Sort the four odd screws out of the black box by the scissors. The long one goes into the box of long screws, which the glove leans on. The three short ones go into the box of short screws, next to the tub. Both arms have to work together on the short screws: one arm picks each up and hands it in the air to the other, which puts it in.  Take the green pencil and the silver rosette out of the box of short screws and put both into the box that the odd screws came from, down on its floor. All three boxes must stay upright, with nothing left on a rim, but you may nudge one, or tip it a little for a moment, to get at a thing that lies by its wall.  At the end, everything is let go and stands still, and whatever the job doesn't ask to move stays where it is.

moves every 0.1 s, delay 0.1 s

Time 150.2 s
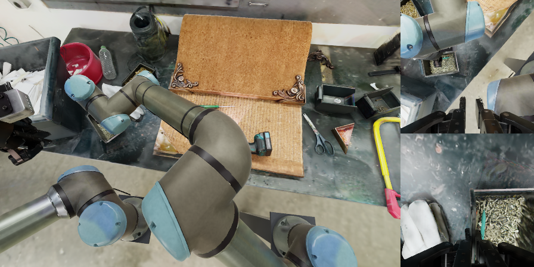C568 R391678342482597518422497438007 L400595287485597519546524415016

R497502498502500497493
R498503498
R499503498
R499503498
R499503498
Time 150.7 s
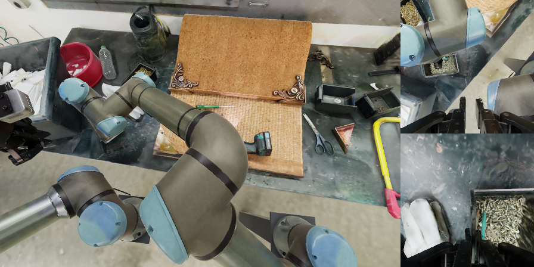C568 R391678342484597520422500438007 L400595287485597519546524415016

R499503498
hold
hold
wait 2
R498497499503500497493
R497493497505500493493
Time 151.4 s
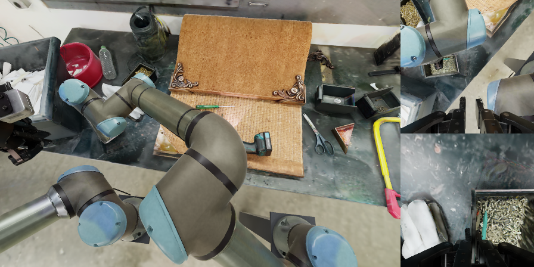C568 R390678342485597521422501438007 L400595287485597519546524415016

R494487495509500488493
R493485494511500486493
R495490497507500492493
R499498500501500500493
R503503503497500505493
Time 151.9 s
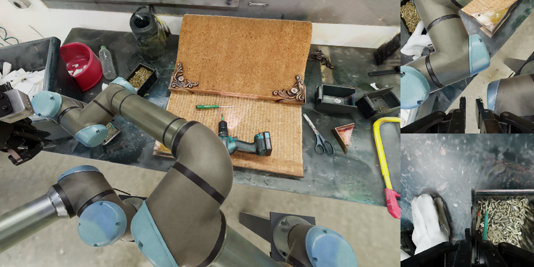C568 R388675340498595531423518439007 L400595287485597519546524415016

R503501503497500505493
R503500503497500504493
R502500503497500503493
R502500503498500503493
R502500503498500503493
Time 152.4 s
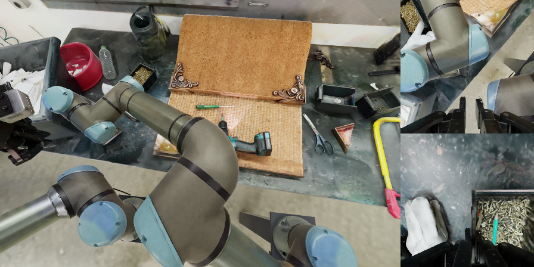C568 R389677340492596526422511438007 L400595287485597519546524415016

R503499503498500503493
R502499503
R502499503499500502493
R502498503
R502499503499500502493
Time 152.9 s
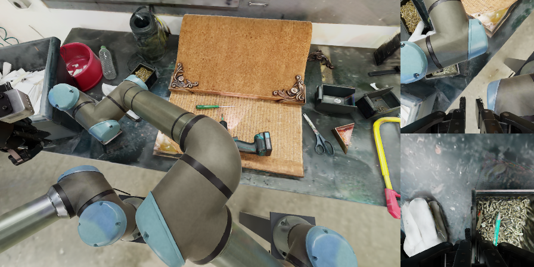C568 R389678341489597524422507438007 L400595287485597519546524415016

R502499502498500502493
R502499502498500503493
R502499502498500503493
R502499503
R502499503499500502493
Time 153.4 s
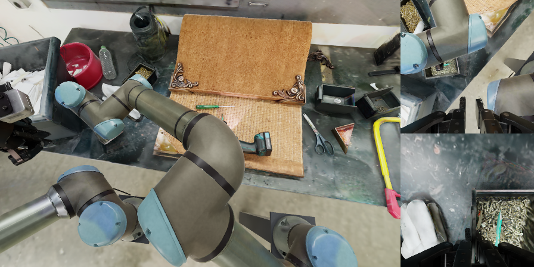C568 R390679341486597521422502437007 L400595287485597519546524415016

R502499503499500502493
R502499502
R502498502
R502498502
R502498502
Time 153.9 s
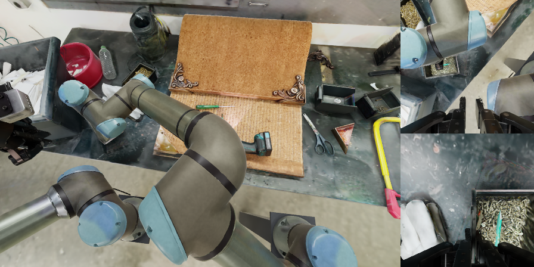C568 R390679341484597520422500437007 L400595287485597519546524415016

R502498502
R502498502
R502498502
R502498502
R502499502500501500514
R502499502500501500511
R502496502500501500511
R501491502
R501485501
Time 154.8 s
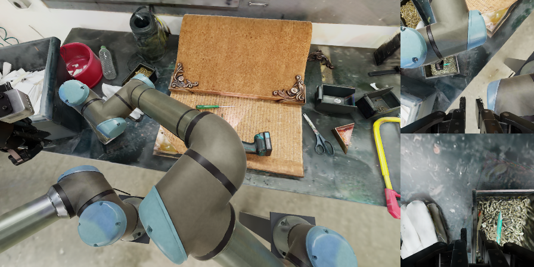C568 R390679341485597520422501438018 L400595287485597519546524415016

R499479502
R500478501500500501492
R499478502500500501492
R500481501500500501483
R500484502500500500490
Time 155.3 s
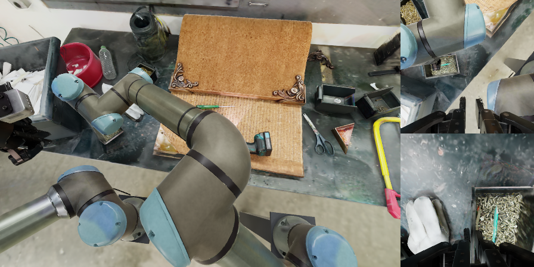C568 R390671341484597520422500437009 L400595287485597519546524415016

R500490501501500500491
R500493502
R500496501
R499496500
R499497500
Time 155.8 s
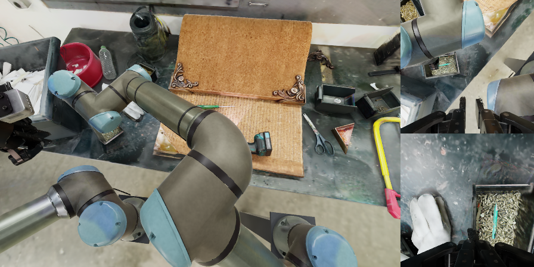C568 R390669342485597520422501437000 L400595287485597519546524415016

R499497500
R500498500
hold
hold
hold
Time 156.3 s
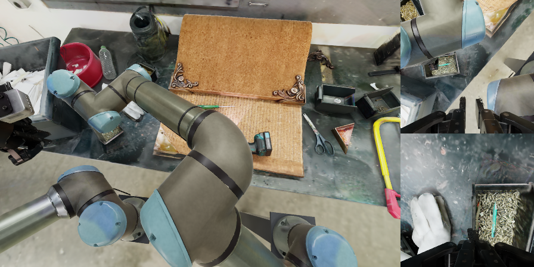C568 R390669342484597520422501437000 L400595287485597519546524415016

hold
R499500500500499500500
R498500500500497500500
R496500500500492499500
R493501500500488499500
R491503501501484498500
R490504501501482497500
R489503501502479497500
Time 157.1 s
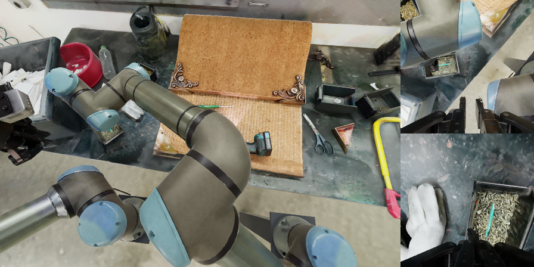C568 R387668342483597519435503424000 L400595287485597519546524415016

R487503500502476497500
R486503499502473497500
R485503499502472496500
R485503499503471497500
R485503499503470497500
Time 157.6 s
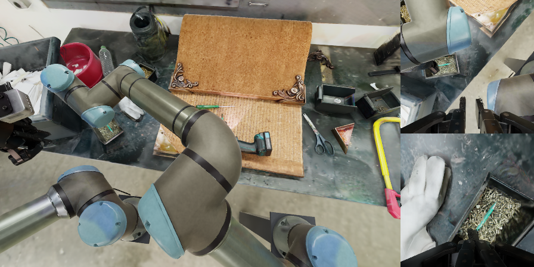C568 R381668342481597515472509404000 L400595287485597519546524415016

R486503498503470498500
R486503498503470498500
R486504497504470498500
R486503498504471498500
R487503497504472498500
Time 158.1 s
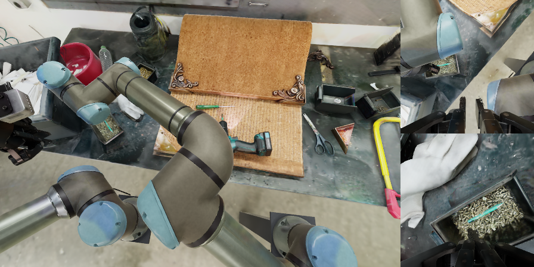C568 R375668341478597511519515403000 L400595287485597519546524415016

R489503498503474499500
R490503497503476499500
R491503498503479499500
R493503498503482499500
R494503498502485500500
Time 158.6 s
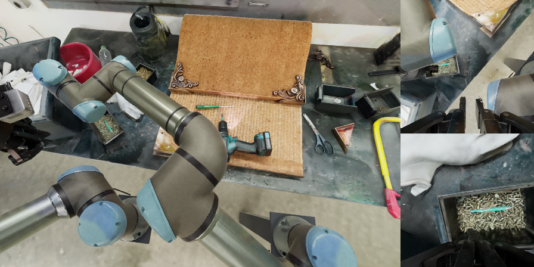C568 R370668341476597508553520417000 L400595287485597519546524415016

R495503498501489500500
R497503499500494500500
R499503500
R500503500
R500503500
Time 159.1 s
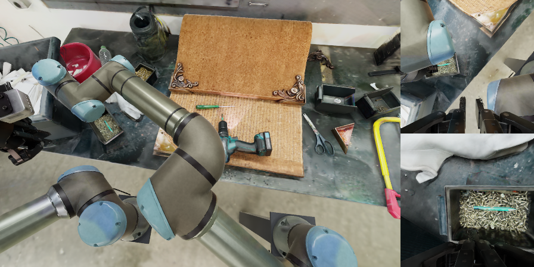C568 R369668340475597506560521423000 L400595287485597519546524415016

R500503500
R501503500
R500503500
R500502500
hold
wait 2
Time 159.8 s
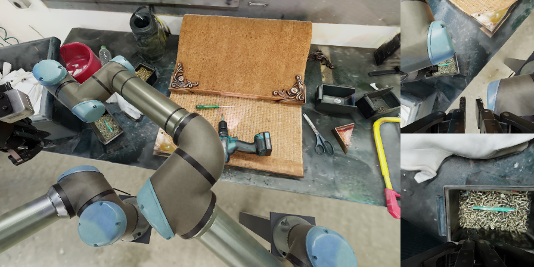C568 R369669340475597506561520423000 L400595287485597519546524415016

R500518501501500499500
R501550501503500496500
R502564501504500495500
R501543498503500497500
R500514499
hold
